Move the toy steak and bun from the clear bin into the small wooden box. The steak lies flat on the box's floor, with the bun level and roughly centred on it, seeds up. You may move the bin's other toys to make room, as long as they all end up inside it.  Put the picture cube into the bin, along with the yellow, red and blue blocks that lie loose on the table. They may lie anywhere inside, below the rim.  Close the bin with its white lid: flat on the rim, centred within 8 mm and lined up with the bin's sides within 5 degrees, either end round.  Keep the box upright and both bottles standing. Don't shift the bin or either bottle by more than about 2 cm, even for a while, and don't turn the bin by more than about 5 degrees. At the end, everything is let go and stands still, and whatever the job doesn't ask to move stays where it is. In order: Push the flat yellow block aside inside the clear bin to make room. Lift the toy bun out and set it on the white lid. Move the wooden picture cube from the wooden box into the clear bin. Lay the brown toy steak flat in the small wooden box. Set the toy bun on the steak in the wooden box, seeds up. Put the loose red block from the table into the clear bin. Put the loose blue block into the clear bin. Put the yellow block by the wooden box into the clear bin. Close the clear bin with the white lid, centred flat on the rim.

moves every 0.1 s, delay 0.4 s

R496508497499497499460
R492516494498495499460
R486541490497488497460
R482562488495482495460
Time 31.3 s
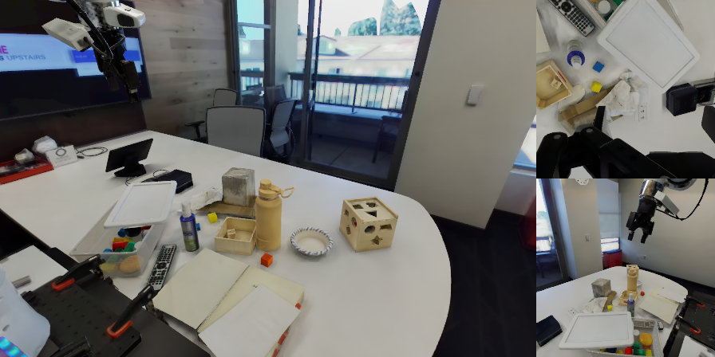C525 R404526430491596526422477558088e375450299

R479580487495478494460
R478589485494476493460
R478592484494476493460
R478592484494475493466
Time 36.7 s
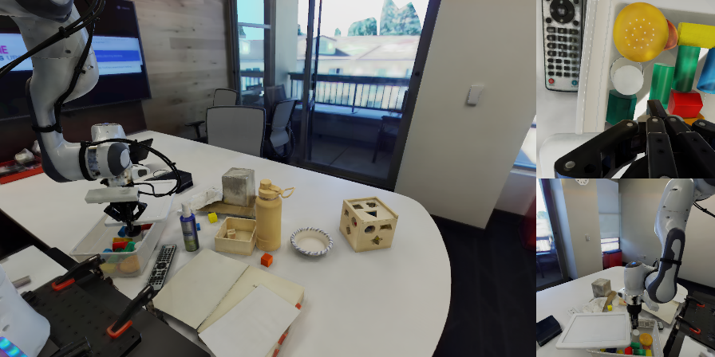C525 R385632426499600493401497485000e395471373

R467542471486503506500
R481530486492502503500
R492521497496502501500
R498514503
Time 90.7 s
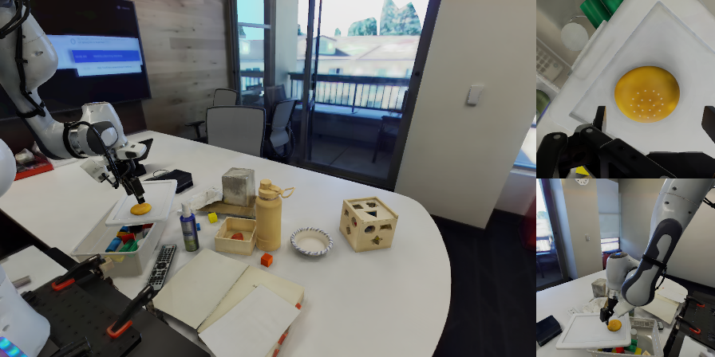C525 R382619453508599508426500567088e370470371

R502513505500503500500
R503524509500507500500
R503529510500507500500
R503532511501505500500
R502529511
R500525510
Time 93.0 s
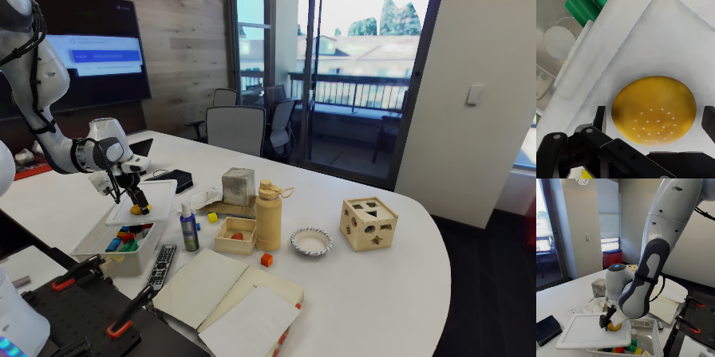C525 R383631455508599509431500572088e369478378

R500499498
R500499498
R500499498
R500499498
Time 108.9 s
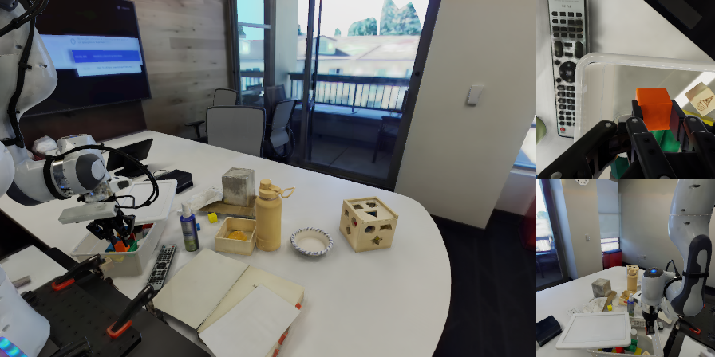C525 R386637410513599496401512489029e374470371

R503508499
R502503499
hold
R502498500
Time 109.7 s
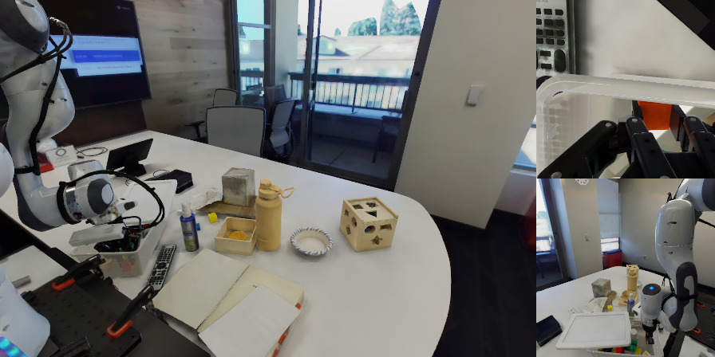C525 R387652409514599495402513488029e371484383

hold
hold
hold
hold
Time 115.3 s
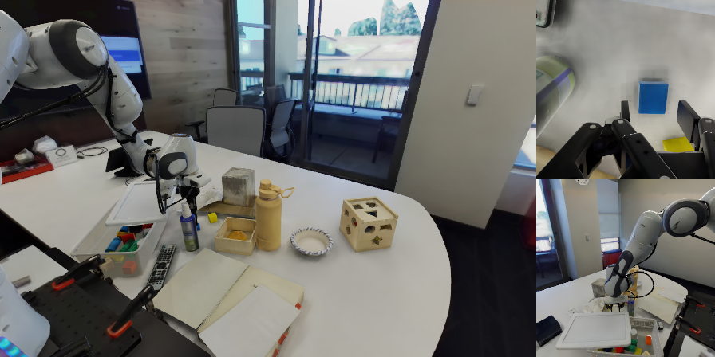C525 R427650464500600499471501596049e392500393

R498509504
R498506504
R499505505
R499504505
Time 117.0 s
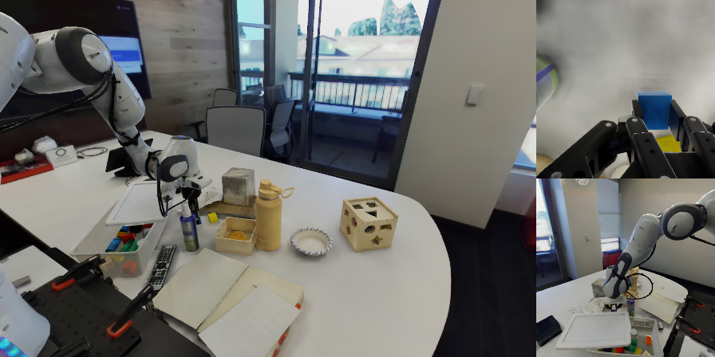C525 R428648468500600503472497596029e393500392

R428467455494452500490
R434480451494450500490
R442486449494449500490
R454488447496449499490
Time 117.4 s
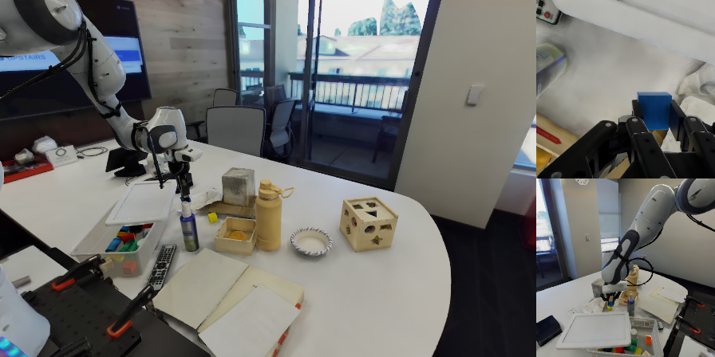C525 R417625468500600503449498586029e388483384

R461488446497449499490
R469490442498449499490
R474491438498448500490
R482492434498448500490
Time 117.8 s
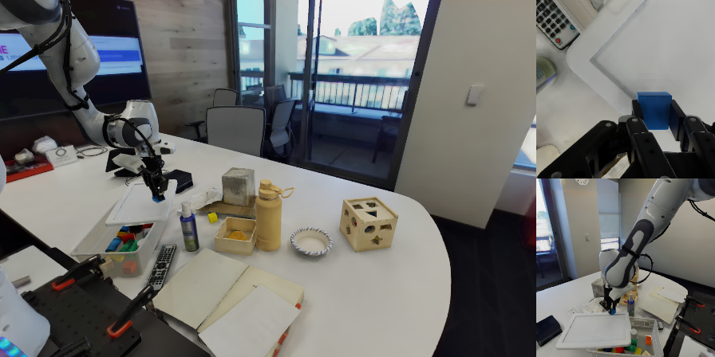C525 R396621459498600497415500553029e384474377

R487493431498448500490
R492496429499449500490
R493499427499449500490
R494515432499451500490
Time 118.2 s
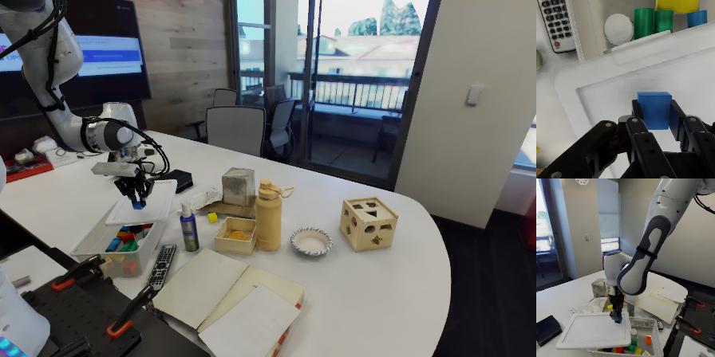C525 R384621447500600494400500507029e383469372

R495529438499453500490
R497549452499464500490
R498565465499475501490
R501568479499484500490
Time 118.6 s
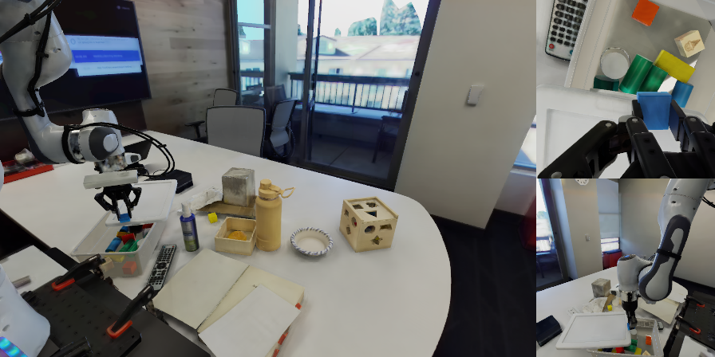C525 R380623430502600493409499459029e384466368

R503566488499490500490
R503552496500493499490
R503539501500494498490
R504526500501494498490
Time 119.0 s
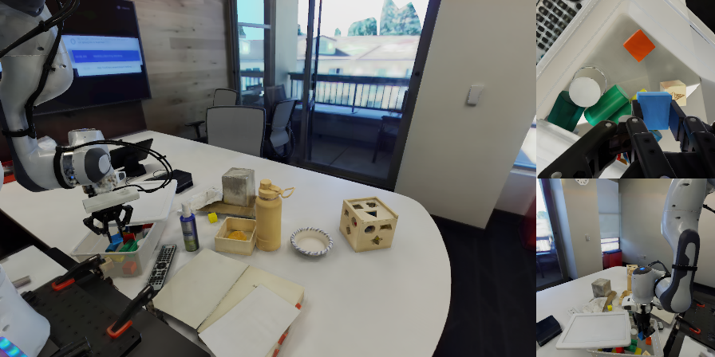C525 R378636416503600494426498432029e384470373

R504517498501495498490
R504509498501495498490
R504504498500495498490
R504500499500496498490
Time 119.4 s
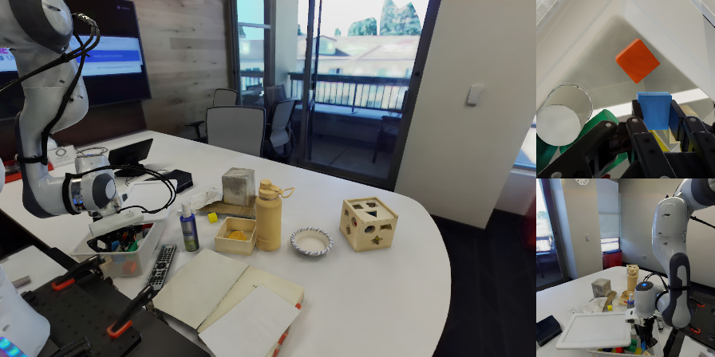C525 R378652414502600493428497430029e382482384

R504499499500496498490
R504499498500496498490
R504499497500496498490
R503499497500496499490
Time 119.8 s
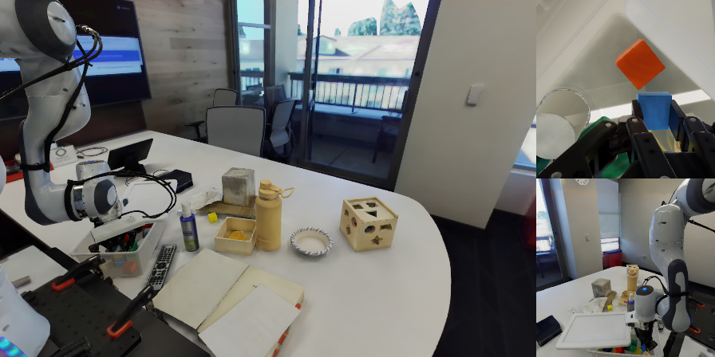C525 R378655413503600493429497430029e381486386

R502499497
R501499497
R501499497
R501499498
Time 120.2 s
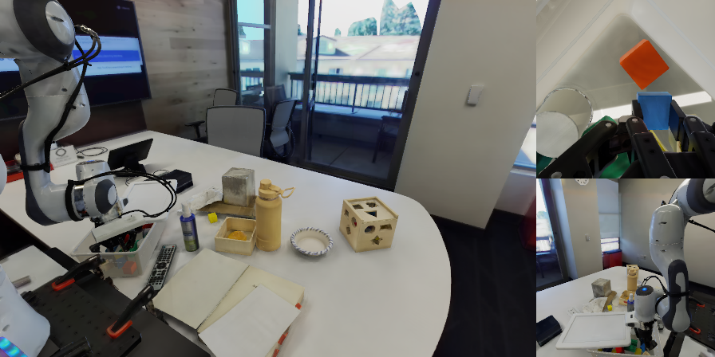C525 R378655414504600494430498428029e380486386

R500499498
hold
hold
hold
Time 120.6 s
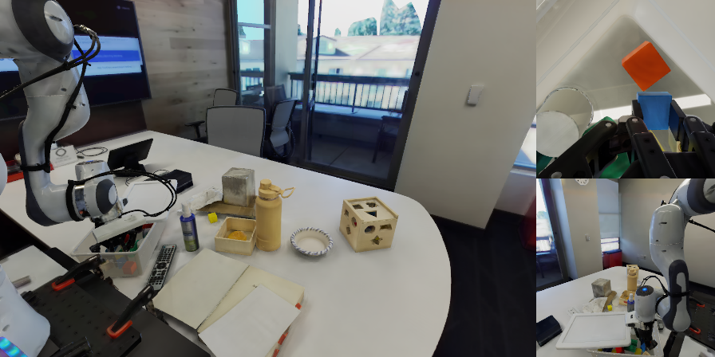C525 R379655413505600494432498427029e380486386

hold
hold
hold
hold
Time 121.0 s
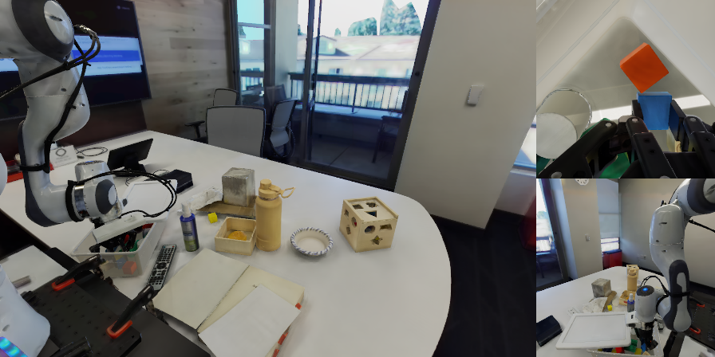C525 R379655413504600494432498427029e380486386

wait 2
R500498500500501500514
R500498500500501500512
R500498498500501500512
R501498496
R500485496
R500472497
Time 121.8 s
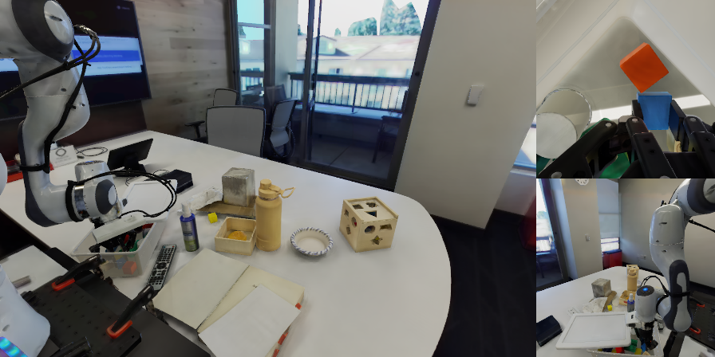C525 R378655413504600494432498427033e380486386

R500445499
R500422499
R508408505499503499500
R517401512499505499500
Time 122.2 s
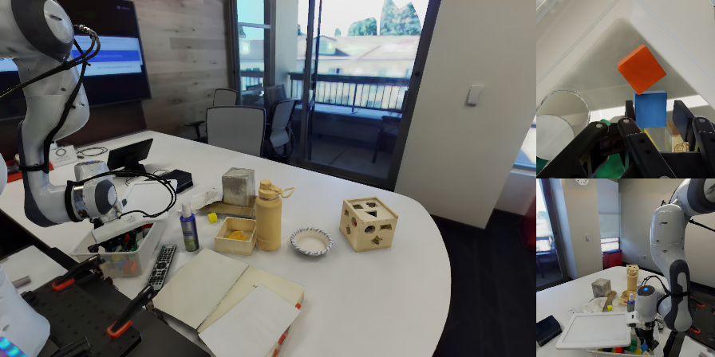C525 R378654412504600494432498427041e380484385

R535414523500510499515
R549430532501515499515
R560458541501519499512
R564481549501522500500
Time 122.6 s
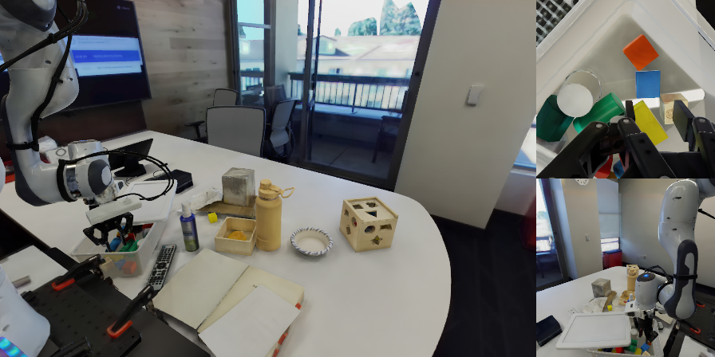C525 R379637416504600496431500428041e384471374

R564501558501523500500
R564515564501524500500
R562529569501525500500
R559538572501527501500
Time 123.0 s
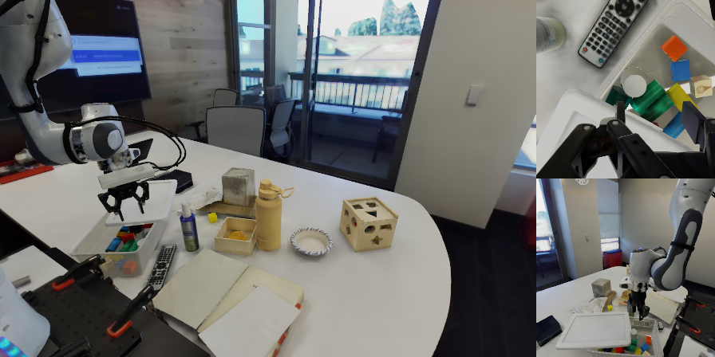C525 R394616426505600500421504439056e390460359

R556547574501528501500
R554552575502528501500
R551554574502527501500
R548554572502526501500
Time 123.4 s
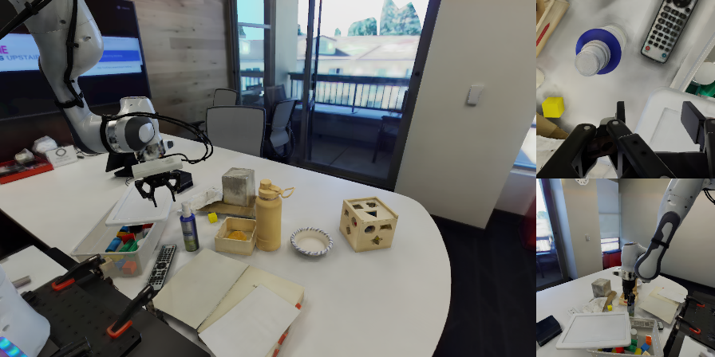C525 R415615443507600504410508458056e397465365

R537548559501521501500
R527542548500517501500
R512531532499511502500
R503521521498508502500
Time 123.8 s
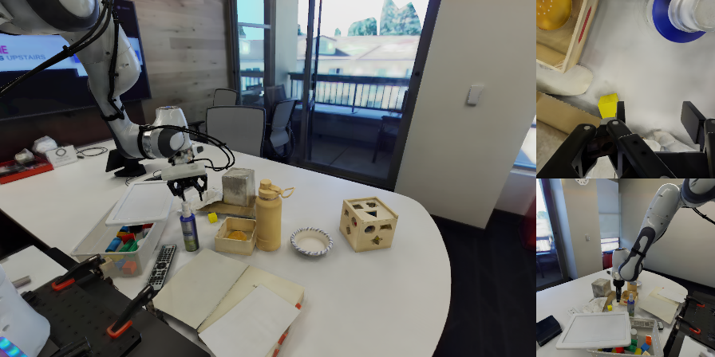C525 R433625461509599507402510482056e403479378

R497514513498506502500
R495510508498505502500
R494509505498504502500
R494509504497504502500
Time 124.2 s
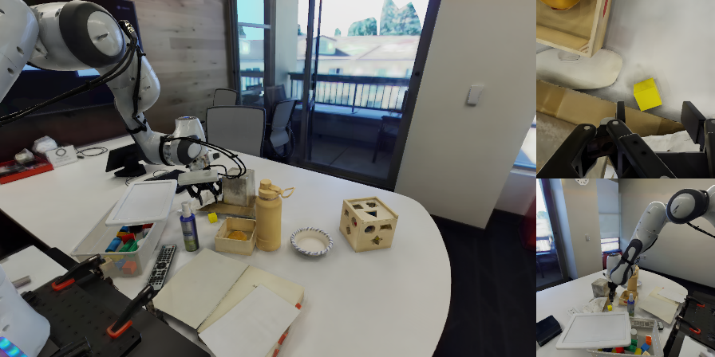C525 R442634473510599508401511495056e406492386

R494508504498503502500
R494506504
R496504503
R498502501
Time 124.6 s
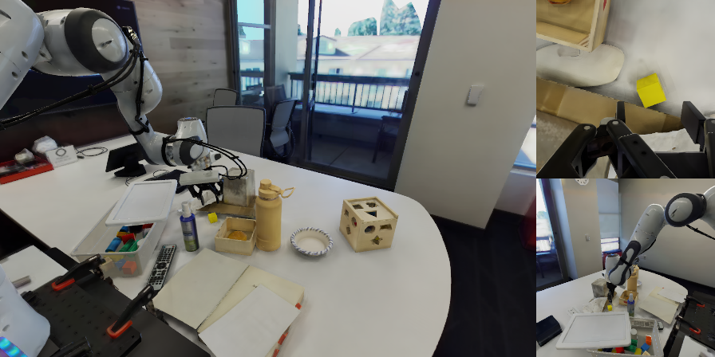C525 R443636475510599508401510497056e406494388

hold
R500498499
R500498498
R500498498
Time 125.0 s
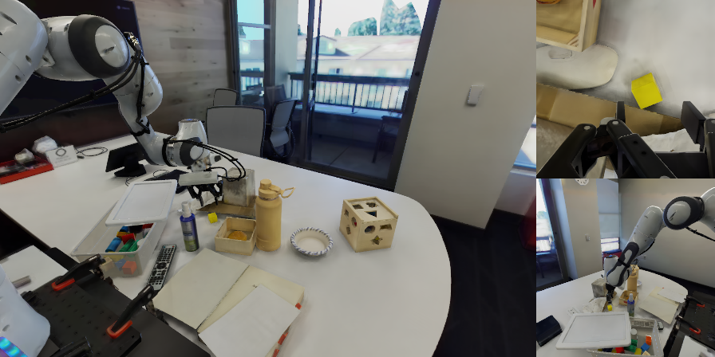C525 R441638476509599506400509499056e406497389

R500498498
R500498498
R500498498
R500498498
R500498498
R501511502
R501524507502500501500
R502534508
R503542510
R504540512503500500500
R505536514504500499500
R504529514504500499500
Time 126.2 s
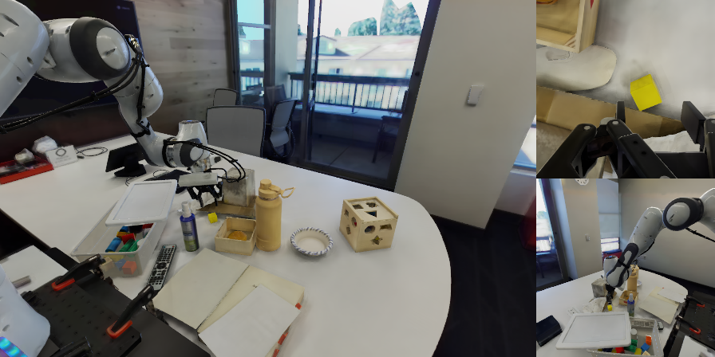C525 R441640476508599506400508499056e406498389

R504523513504500499500
R503518510504500500500
R503515508504500500500
R503511507504500500500
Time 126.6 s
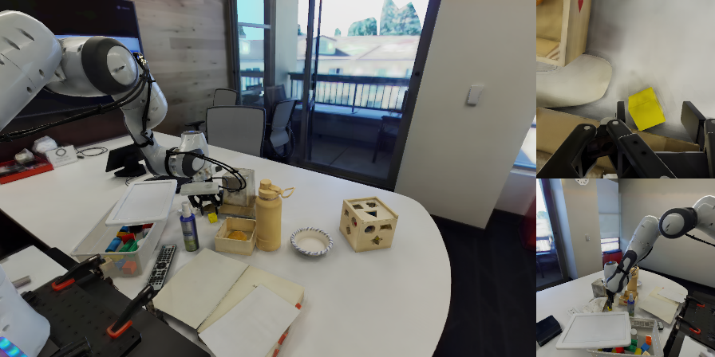C525 R441649475508600505400508499056e407505392

R503509508504500500500
R502507508504500499500
R502507509504500499500
R501507508503500499460
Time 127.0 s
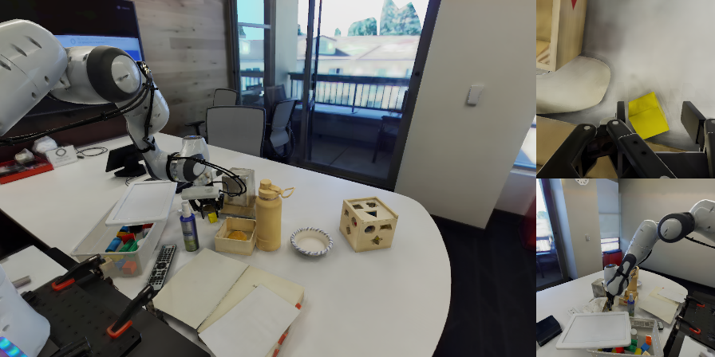C525 R441653475508600505400508499056e408508392

R501507508503500500460
R501506507503500500460
R501505505502500500466
R496495496500499500473
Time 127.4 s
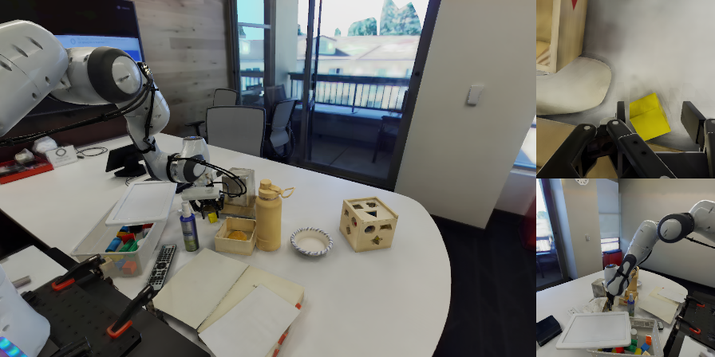C525 R441653476508600505400508500054e408509393

R491487488499499499473
R480469472496497498473
R469452456493496497490
R460434441491495496490
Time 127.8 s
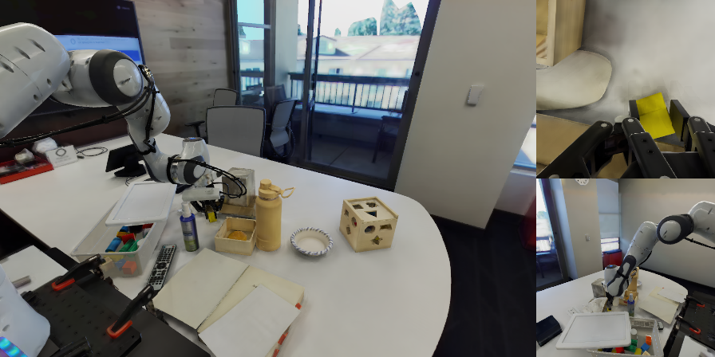C525 R442654477508599508400508500035e408509393

R457421431490495494490
R455417423489495494490
R454417417487496494490
R448424413487497495490
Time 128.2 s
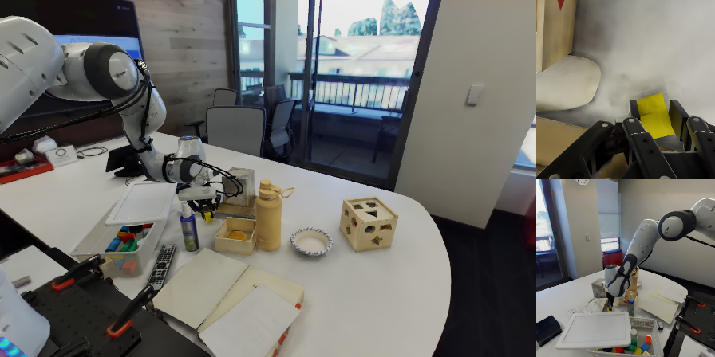C525 R437651474509599506400509497034e405504392

R444430413487497495490
R436441416489497496490
R431450419490497496490
R427462424491498497490
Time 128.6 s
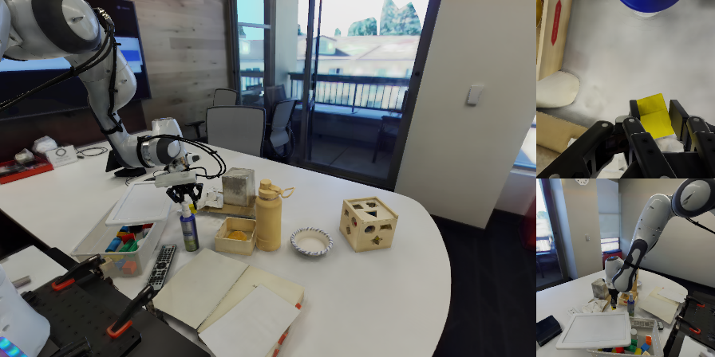C525 R422630460514599499401514491034e393482382

R426470428492498497490
R437485435493499497490
R448497442494499496490
R472521450495499496490
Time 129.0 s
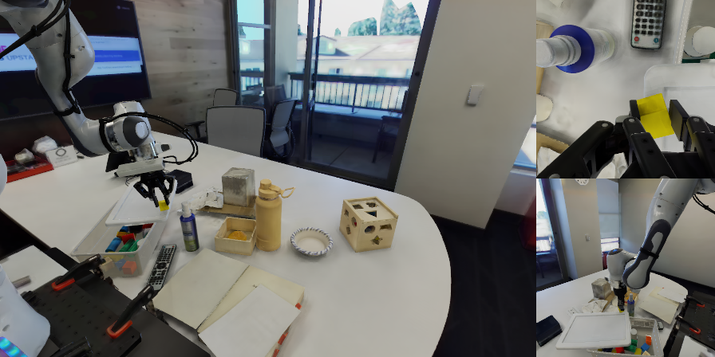C525 R404619445516598493402515487034e384469371

R490540458496499497490
R509559467498500498490
R520574473
R523571477
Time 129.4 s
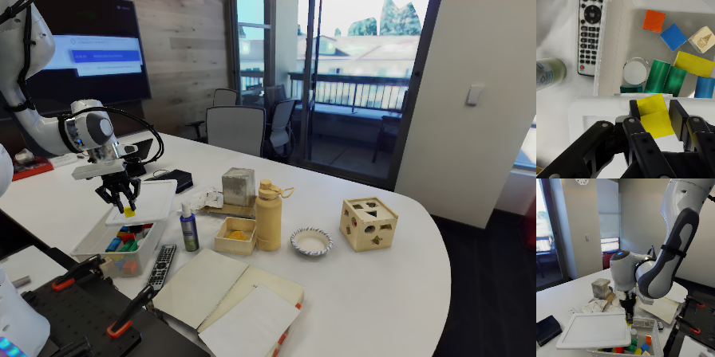C525 R383617431518598488402516484033e377464365

R523563481
R518546488
R514532494
R511519495
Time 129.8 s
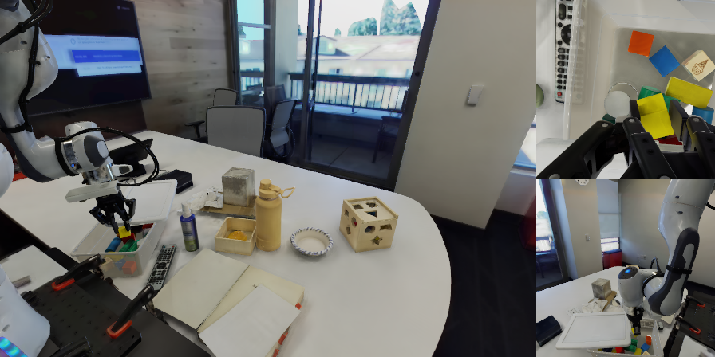C525 R382633422518597486403516484033e373470372

R510511494
R508504494
R507499495
R506496496
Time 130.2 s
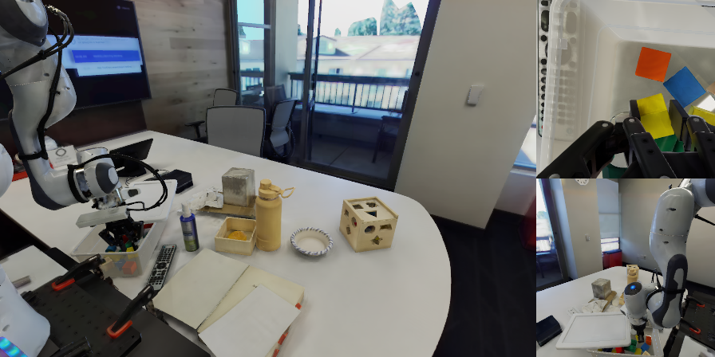C525 R386649418518597486403516485033e372482382

R506496496
R506496496
R505497496
R502497496
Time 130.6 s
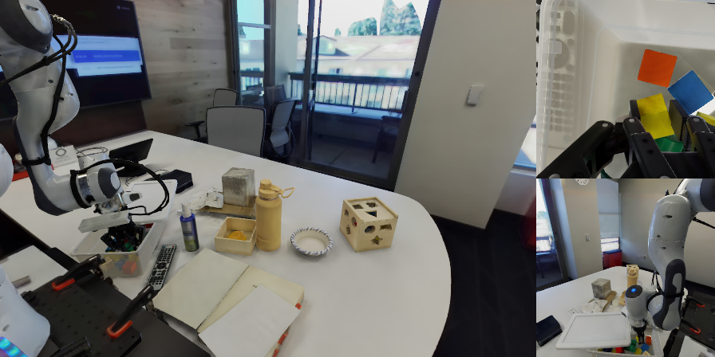C525 R387652418519597486403517484033e372484384

R499497496
R498497497
R498497498
R498497498
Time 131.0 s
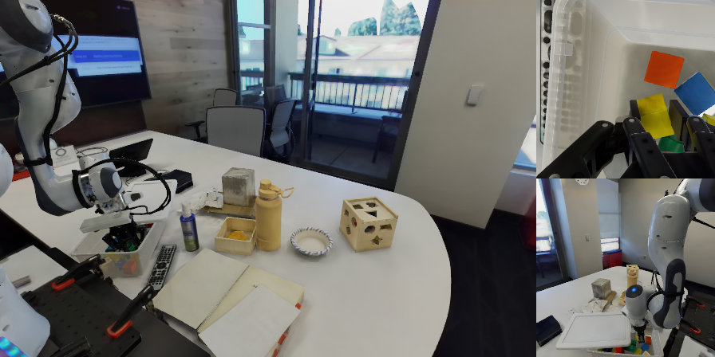C525 R389652418520597486403518484033e372484384

R498497498
R498497499
R498497500
R498498501
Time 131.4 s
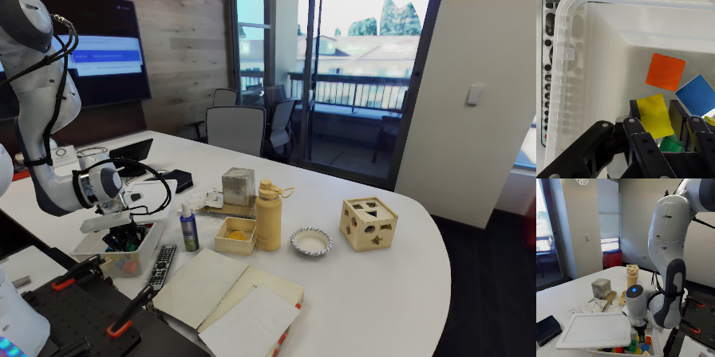C525 R389652417520597486403518484033e372484384

R498499500
hold
hold
hold
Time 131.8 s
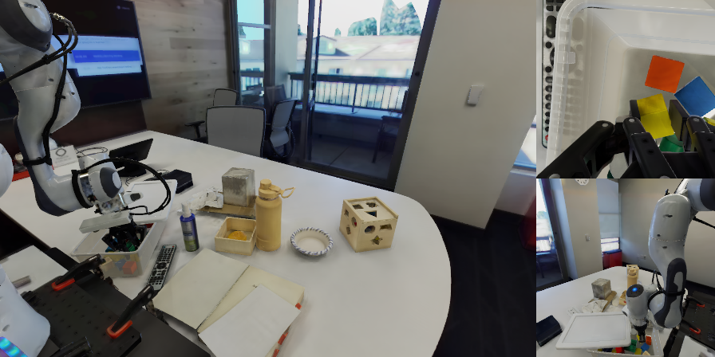C525 R389651417520597486403518484033e372484383

hold
hold
R500500501499500499514
R500500501499500499511
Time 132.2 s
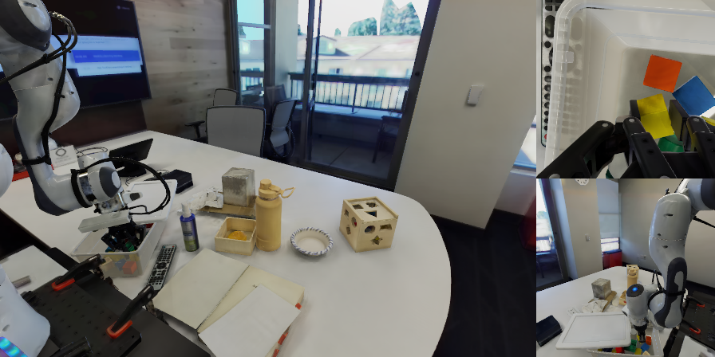C525 R388651417520597486403517484033e372483383

R501500498499500499511
R501500496
R498488498
R495477500
R488452504
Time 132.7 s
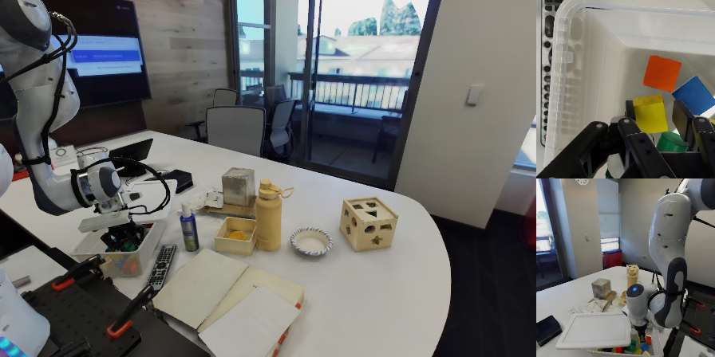C525 R388651417520597486403517484043e372483383

R483431507
R475418517501500503500
R469413525503500506500
R460427537506500513500
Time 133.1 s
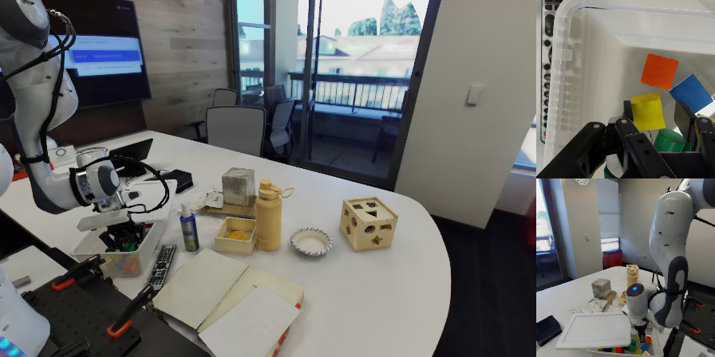C525 R387649417520597486403517484044e372481381

R455442546508499519500
R457465552507498518500
R460483558505497514500
R469498550502498509500
